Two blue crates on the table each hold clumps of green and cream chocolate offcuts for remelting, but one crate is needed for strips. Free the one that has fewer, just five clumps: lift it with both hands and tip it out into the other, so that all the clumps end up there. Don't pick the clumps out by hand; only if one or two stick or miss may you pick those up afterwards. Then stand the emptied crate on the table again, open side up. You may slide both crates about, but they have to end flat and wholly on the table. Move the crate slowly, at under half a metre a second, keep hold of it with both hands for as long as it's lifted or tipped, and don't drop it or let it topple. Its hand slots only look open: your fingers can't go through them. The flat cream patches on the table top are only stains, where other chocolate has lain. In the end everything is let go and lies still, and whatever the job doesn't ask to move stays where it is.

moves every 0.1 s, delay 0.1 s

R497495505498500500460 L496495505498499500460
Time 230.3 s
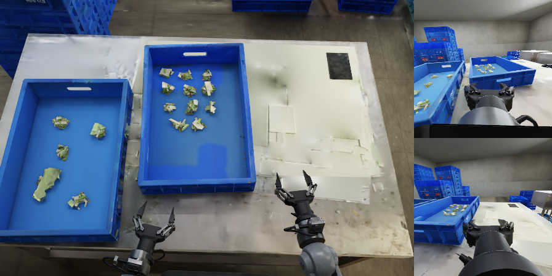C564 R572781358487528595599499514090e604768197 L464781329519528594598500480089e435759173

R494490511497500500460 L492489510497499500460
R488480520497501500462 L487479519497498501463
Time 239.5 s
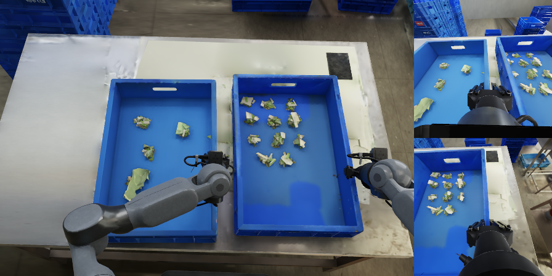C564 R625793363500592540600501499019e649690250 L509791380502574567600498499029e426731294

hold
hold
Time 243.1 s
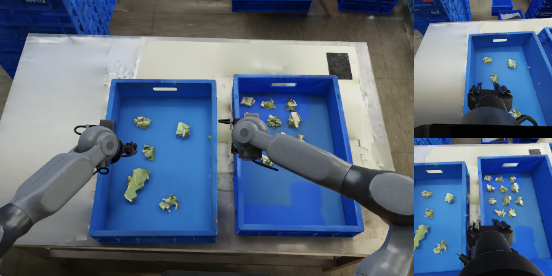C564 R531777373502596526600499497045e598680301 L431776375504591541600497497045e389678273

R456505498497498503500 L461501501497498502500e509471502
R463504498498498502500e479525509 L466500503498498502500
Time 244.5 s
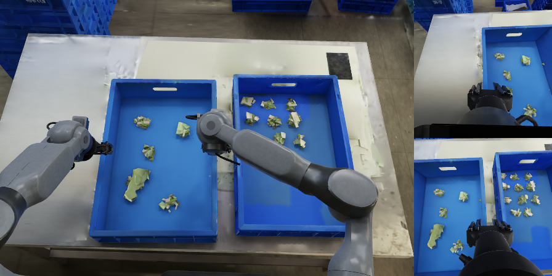C564 R511779374502597523600499498045e583695307 L414778375503594535600498497045e399660277

R492501496 L492499502
R494501497 L493499502
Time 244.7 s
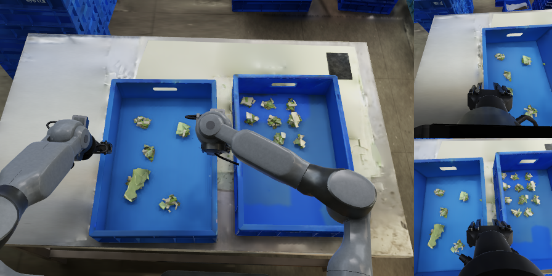C564 R511779374501597523600499498045e582696307 L414778375503594535600498497045e400660278

R494500497 L494498502
R494500497 L494499501
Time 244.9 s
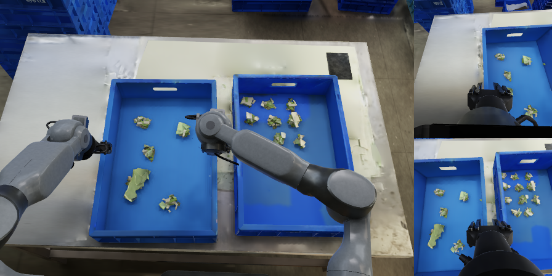C564 R511779374501597523600500498045e582696307 L414777375503594535600498498045e400660278

R495500497 L495499501
R496500498 L497499501
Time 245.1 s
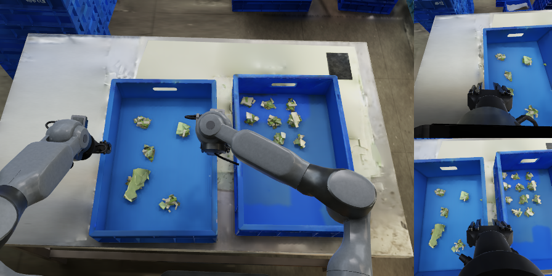C564 R510779374500597522600500498045e582696307 L413777375502594535600498498045e399660278

R498500498
hold
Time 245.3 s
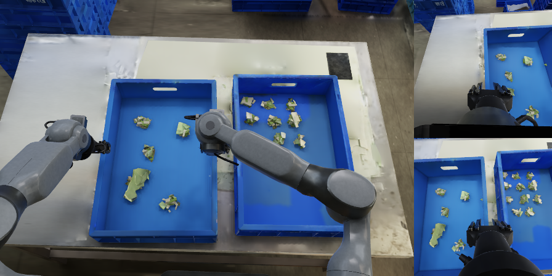C564 R510779373500597522600500498045e582696307 L412777375502594535600498498045e399660278

hold
hold
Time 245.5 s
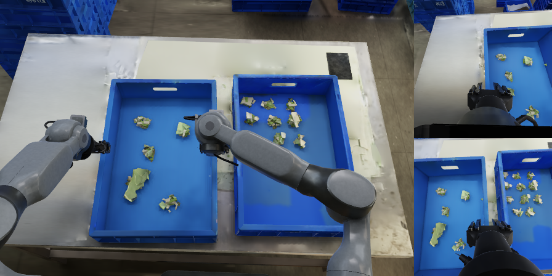C564 R509779373500598522600501499045e582696307 L412777375502594535600499498045e399660278

hold
R501504502 L500503498500499500500
R501507503500498500500 L500507497500498500500
R502517504 L502517494499498500500e511497509
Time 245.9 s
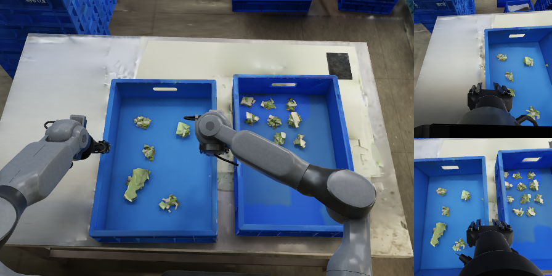C564 R509780373499598522600501499045e582697307 L412777375501593536600499499045e400660278

R503525504500498500500 L503526493499498500500e513499513
R503531501 L501530493
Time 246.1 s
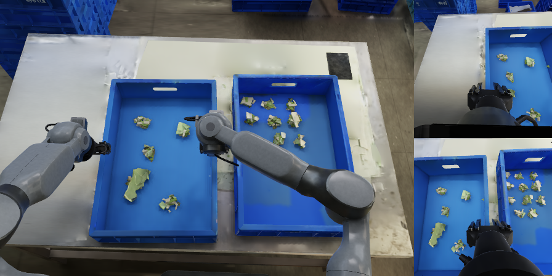C564 R509783374498597522600502501045e582698307 L412781375501593536600498501045e401660279

R503531500 L500531495
R502528500e496520498 L501527497
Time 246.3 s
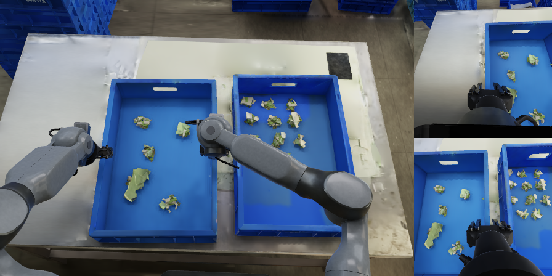C564 R509789374498597522600502502045e582701306 L412787374500594535600499502045e402661282

R501524499e496519498 L501522499e510507512
R499520498 L502517500e511504512
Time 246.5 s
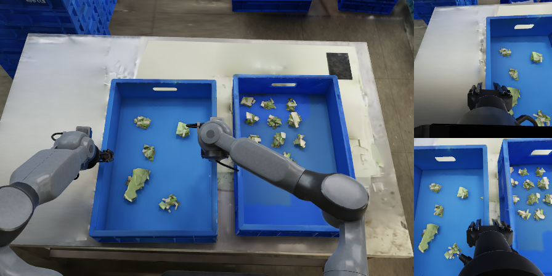C564 R510795374498597522600501502045e582705306 L413792374501594535600498502045e404663284

R500511499 L500511499
R501508500 L499510499
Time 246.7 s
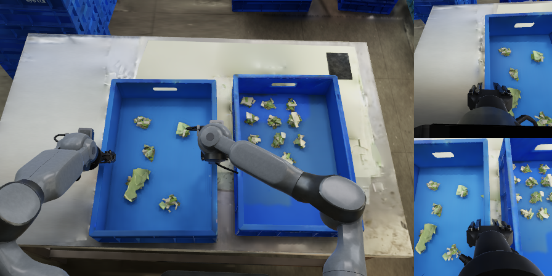C564 R509797374498598522600502502045e581707306 L412794374500594535600499502045e405664286

R501509501 L501509500
R501510501 L501510499
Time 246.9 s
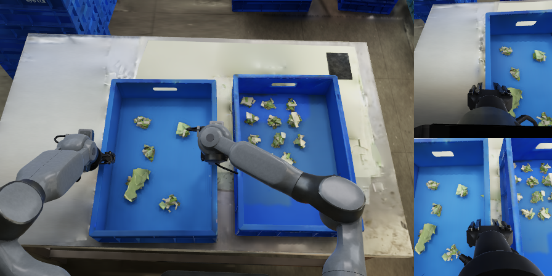C564 R509798374498598522600502502045e581707306 L412796374500594535600499502045e406665286

R501510500 L502508500e509501507
R501509500 L503508501e510500508
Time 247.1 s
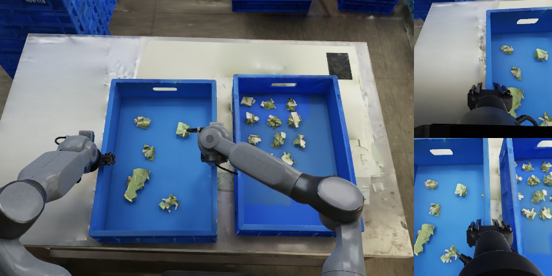C564 R509800374498598522600502502045e581708306 L412798373500594535600499502045e406665287

R501509500 L500508499
R501508501 L499509498
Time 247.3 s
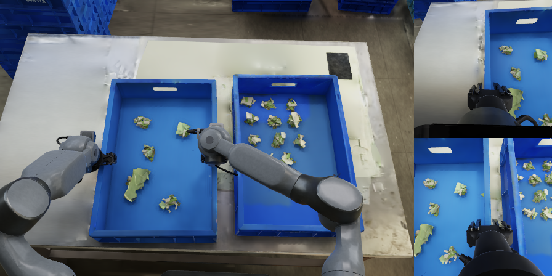C564 R509802374498598522600502502045e581709306 L412799374500594535600499502045e408665289

R501505501 L501505499
R501502501 L501502499
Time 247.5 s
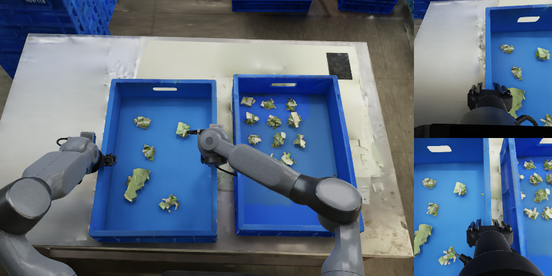C564 R509803374498598522600502502045e580710305 L412800373500594535600499502045e408666289

hold
hold
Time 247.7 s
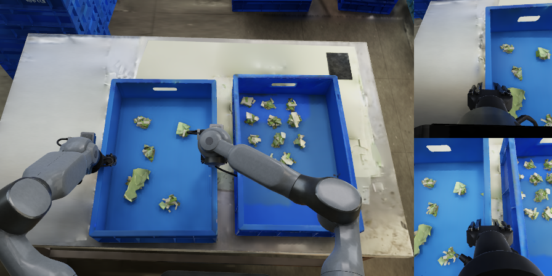C564 R509803374498598522600501502045e580710305 L412800374500594535600499502045e408666289

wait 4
R501500500500500499460 L501501500500500500460
R500500500500500499460 L501501500500500500460
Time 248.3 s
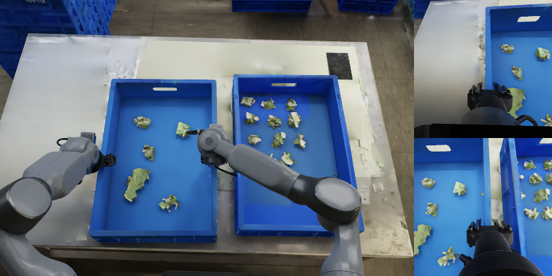C564 R510803374499598522600501502034e580710306 L412800374500594535600499502034e408666289

R500500500500500500466 L501501500500500500467
R502500500500500500485 L498501500500500501486
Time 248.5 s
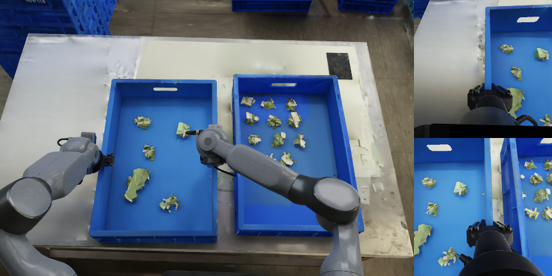C564 R509803374498598522600501502015e580710306 L413800374501594535600498502016e408666289

R502500500500500499486 L498500500500500501486
R502500500500500499486 L498500500500500501486
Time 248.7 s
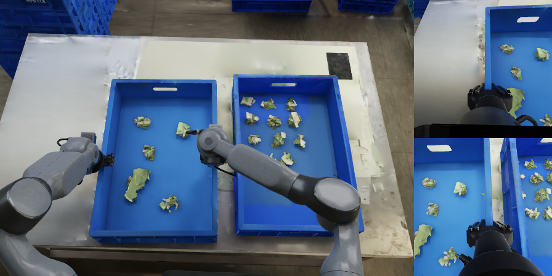C564 R509803374498598522600502502015e580710306 L413800374501594535600498502016e408666289

R502500500
R502500500
R502500500
hold
R501490500 L499490500
R501479500 L499480500
R500463503502500501490 L498463502
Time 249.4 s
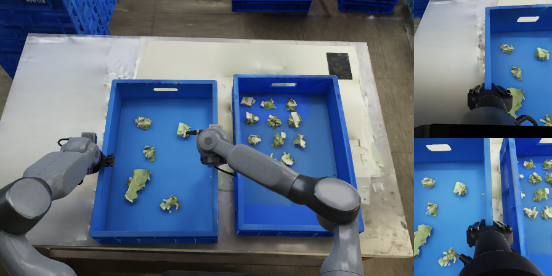C564 R509802373499598521600500502016e580709306 L413799373501594534600498502016e408665288

R499451506504500501490 L497451505503500500490
R500446507506501501490 L498447506507500500490
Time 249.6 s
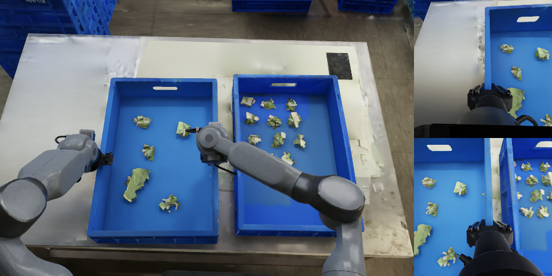C564 R509793373499598522600500502016e582705306 L413790372501594534600499501016e407659284

R500447506508501501490 L499448505508500500490
R500448505509500501490 L499448505509500500490
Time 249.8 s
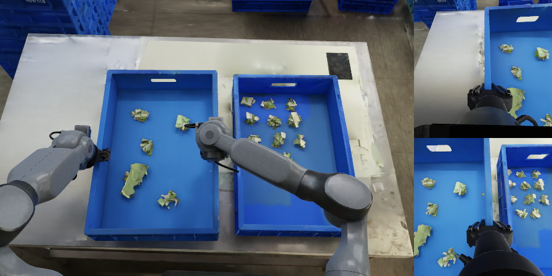C564 R509786373499597525600500502016e584702306 L413783372501593538600499501016e405655281

R499447505510500501490 L498447505510499499490
R500447505511500500490 L499448505511499499490
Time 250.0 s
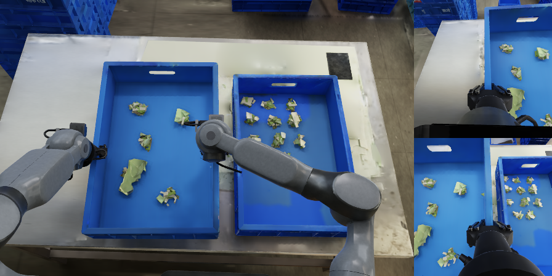C564 R509776373499595530600500502016e586698306 L413774372501590543600499501016e403650275

R500447505511500501490 L499448505512500500490
R504448505511500501490 L503447505512500500490
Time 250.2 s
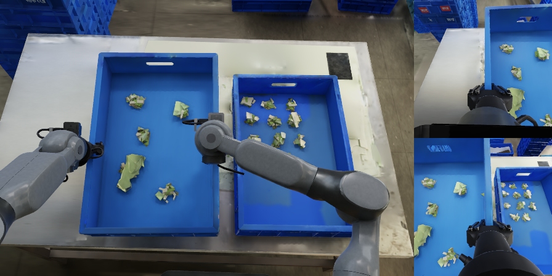C564 R509765374499592539600500502016e589693305 L413762372501586550600498501016e400646267

R507448504511500501490 L506447505512500500490e493483468
R505466503507501501490 L504465506508500500490
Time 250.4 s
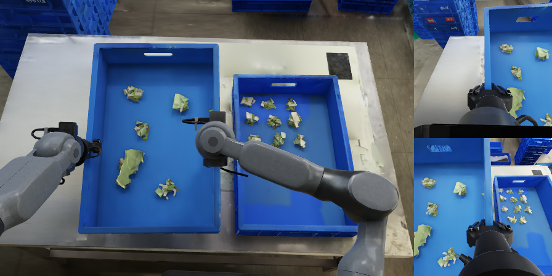C564 R511756374499589545600500502016e591689305 L414753372501583556600498501016e398643261

R501484503503501501490e504487498 L501484505503500500490
R499496502e501492499 L498495504
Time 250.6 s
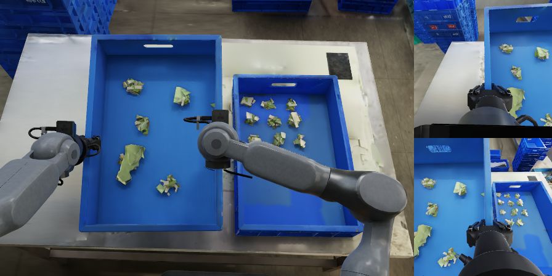C564 R511753374499589546600500502016e592687304 L415750373501582558600498501016e398642259

R499495503 L498494504
R499494503 L498493505
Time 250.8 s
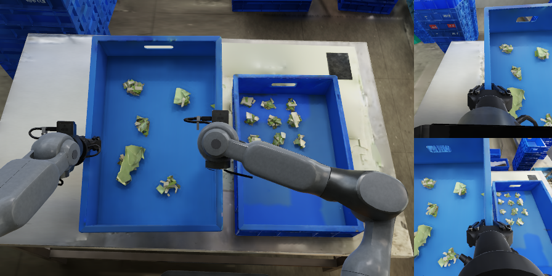C564 R511753374499589546600500501016e592686304 L415751373501582557600498501016e398642259

R499495503 L498493505
R499495503 L498494504
